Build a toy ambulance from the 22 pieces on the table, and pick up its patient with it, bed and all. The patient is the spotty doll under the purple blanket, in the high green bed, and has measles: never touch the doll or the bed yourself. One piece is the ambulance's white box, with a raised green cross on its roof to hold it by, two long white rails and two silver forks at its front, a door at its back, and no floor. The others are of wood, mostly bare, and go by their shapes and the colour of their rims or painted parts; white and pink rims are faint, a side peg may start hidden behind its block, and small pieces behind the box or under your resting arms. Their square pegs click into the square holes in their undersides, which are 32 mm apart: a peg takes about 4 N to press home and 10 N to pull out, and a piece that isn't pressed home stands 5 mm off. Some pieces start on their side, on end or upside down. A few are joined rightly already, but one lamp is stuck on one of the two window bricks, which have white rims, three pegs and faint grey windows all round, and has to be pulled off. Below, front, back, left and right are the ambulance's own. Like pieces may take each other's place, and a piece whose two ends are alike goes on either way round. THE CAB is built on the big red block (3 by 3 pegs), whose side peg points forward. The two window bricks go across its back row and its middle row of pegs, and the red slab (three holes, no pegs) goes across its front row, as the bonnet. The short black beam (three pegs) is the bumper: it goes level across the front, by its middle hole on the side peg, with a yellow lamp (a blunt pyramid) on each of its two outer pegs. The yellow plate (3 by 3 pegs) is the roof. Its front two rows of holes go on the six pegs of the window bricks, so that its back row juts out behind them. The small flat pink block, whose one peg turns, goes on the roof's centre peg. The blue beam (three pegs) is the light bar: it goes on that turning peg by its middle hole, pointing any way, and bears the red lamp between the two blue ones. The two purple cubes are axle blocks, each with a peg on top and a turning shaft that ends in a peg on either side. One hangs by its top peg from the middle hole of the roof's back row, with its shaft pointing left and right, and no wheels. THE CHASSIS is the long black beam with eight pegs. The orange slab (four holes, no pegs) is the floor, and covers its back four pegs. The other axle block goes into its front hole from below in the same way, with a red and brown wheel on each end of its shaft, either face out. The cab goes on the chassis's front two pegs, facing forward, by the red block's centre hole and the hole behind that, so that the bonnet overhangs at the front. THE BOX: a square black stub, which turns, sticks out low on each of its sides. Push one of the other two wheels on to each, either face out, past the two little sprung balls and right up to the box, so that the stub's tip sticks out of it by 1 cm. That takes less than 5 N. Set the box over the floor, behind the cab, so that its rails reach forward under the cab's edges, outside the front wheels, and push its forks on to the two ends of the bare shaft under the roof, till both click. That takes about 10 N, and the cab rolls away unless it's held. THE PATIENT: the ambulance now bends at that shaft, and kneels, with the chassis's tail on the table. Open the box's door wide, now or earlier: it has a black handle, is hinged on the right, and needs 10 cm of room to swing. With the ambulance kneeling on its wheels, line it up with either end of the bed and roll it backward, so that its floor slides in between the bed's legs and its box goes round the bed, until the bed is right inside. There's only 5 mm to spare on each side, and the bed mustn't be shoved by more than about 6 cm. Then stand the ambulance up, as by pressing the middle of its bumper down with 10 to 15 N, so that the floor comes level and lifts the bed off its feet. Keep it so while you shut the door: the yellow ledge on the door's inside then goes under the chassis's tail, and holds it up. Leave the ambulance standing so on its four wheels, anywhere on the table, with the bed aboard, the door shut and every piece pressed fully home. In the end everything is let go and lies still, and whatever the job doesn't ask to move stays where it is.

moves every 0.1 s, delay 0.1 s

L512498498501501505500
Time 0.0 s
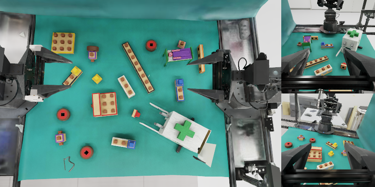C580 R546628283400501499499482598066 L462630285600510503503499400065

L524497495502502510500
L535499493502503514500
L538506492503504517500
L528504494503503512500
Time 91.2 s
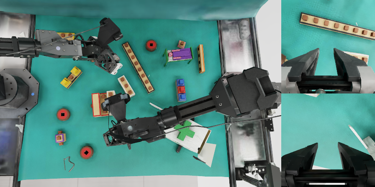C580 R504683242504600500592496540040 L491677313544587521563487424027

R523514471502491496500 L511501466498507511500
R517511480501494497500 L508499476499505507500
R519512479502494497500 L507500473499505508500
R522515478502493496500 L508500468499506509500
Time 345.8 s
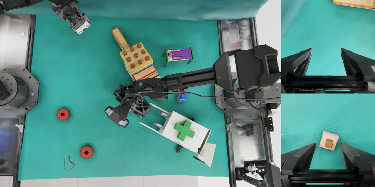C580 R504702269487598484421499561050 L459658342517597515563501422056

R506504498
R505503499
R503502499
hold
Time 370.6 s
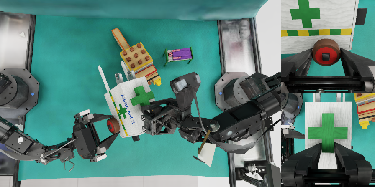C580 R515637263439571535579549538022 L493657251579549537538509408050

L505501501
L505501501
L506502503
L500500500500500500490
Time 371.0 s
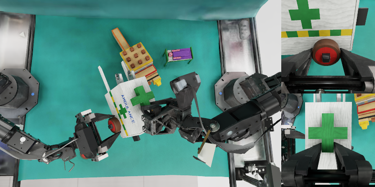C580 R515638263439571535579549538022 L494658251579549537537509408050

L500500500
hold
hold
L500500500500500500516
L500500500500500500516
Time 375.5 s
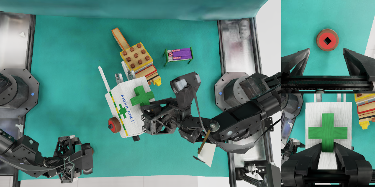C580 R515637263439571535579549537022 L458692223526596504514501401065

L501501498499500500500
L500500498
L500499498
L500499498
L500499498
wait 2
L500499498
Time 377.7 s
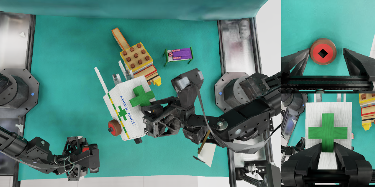C580 R515630262437571531576548544022 L462702222527596501510498401065

R506500495508485492490 L498503503
R507505496509484491490 L498503504
R507507496509484491490 L497504504
R508509496509483491490 L498503504
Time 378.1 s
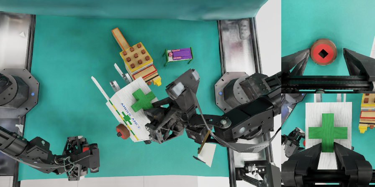C580 R516631260439574528570535562022 L462702222527596501510498401065

R508508495509483491490 L499502501500500500460
R508506495508483492490 L499501501500500500460
R508506495508482492490 L499501501500500500460
R508506494508482492490 L498501500500500501460
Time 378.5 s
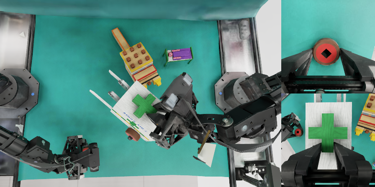C580 R518632258440577523557521579022 L461702223527596502511499401051

R507506494508482493490 L499501501500500500460
R507505495508482494490 L499501500500500500460
R507505494508482494490
R507505493508482494490
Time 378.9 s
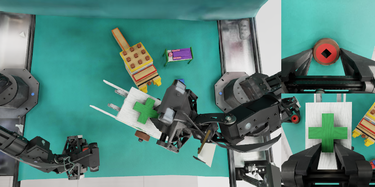C580 R520632256441579518538507592022 L461702223527596502511499401051

R507506493507483494490 L502486498499500499490
R507506493506483494490 L506471497498500497490
R506505495504488496490 L507469495497500496490
R506506495505487496490 L509462499494500493490
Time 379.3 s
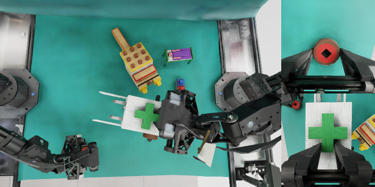C580 R522632254443581513517496598022 L461699223527596502512499401051

R506506495506484496490 L509458505492500491490
R506506494506484496490 L509454510491500489490
R506506494505485496490 L509455513490500487490
R506506496504488497490 L509459511491500487490
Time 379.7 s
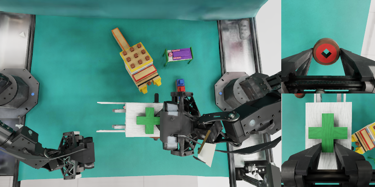C580 R524633252444583509495486599022 L464685226538592493512488402051

R506506494504488497490 L509460512491500487490
R505506494504487497490 L507459513491500486490
R506506494504487497490 L506461513491500487490
R506506493504487497490 L504461514492500486490
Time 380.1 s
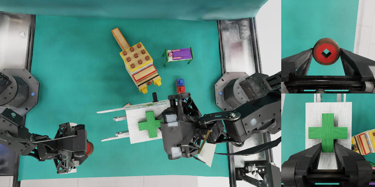C580 R525633250445584505479480596022 L467672231551584484511475404051

R506506494504487497490 L502460515492500485490
R505506494503488497490 L502464514492500486490
R506506494504487497490 L502464516492500486490
R506505493504485498490 L503463519492499485490
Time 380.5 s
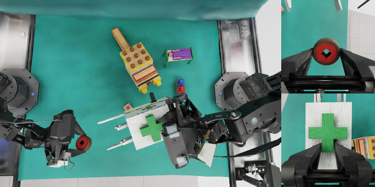C580 R526634249447585502463475589022 L467660237564573477507465407051

R506505494503488498490 L503469516494500486490
R506506494503488498490 L511476519496499485490
R506507493504486498490 L519479523496499484490
R506506493503488498490 L521482521496499485490
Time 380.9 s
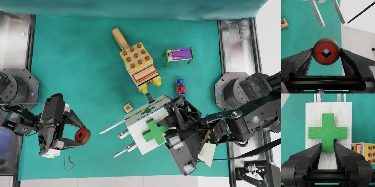C580 R527634247448585498448469580022 L470651244576559474502457410051

R506506493502488498490 L524488523498499486490
R506505493503487498490 L526492524499500487490
R506506494503488498490 L526497525500500488490
R506505494503488498490 L525498529499500488490
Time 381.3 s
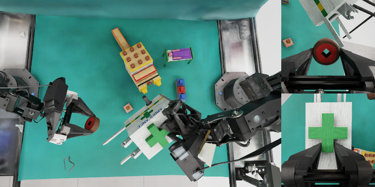C580 R529634245449586495436466568022 L478647253585546474497455411051

R506505493503487498490 L523499531498502488490
R506505494501490499490 L516500522499503491490
R503507496500495498490 L512502523500505492490
R502510496499499497490 L509504524499507491490
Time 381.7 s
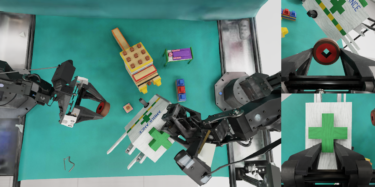C580 R530634244450586492427463558022 L484647263590534472490454412051

R501510497 L515502530496508490490
R501510498 L520501531495509490490
R501509498 L527503523494511492490
R501508498 L532501518494511493490
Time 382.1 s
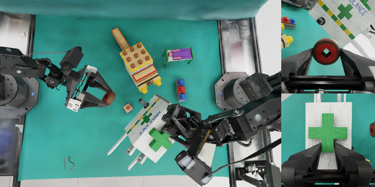C580 R530634244450586492427463558022 L489650272589526463479451415051

R501510498 L530501513494510495490
R501510498 L526501506496507496490
R501508499 L523502499498504496490
R500505500 L521501495498503496490
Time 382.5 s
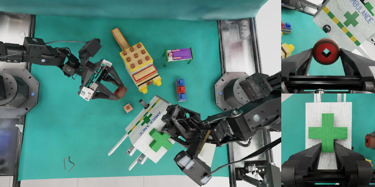C580 R530636243451587491427465558022 L498653277586520453469446421051

R500503500 L518500494499502496490
R500502501 L515497494499502497490
L513496494499502497490
L512495493500502497490
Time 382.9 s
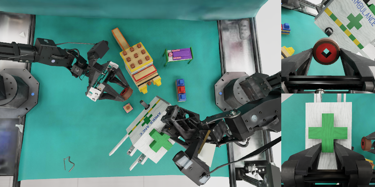C580 R530637243452587491426465558022 L502656276585519451468445423051

L512495492500501497490
L510494492500501496490
L507495494
L504495497500500498490
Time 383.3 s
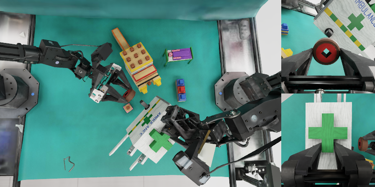C580 R530637243452587491426465558022 L503657274585519450467445423051

L504495497
L504494496
L504493496
L503494496
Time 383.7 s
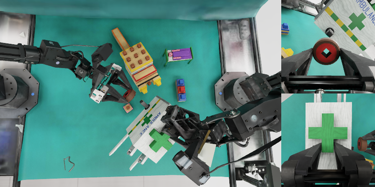C580 R530637243452587491426465558022 L504657275585519451468445423051

L504493497
L504493496
L504493497
L502495498
L501497500
L501498500
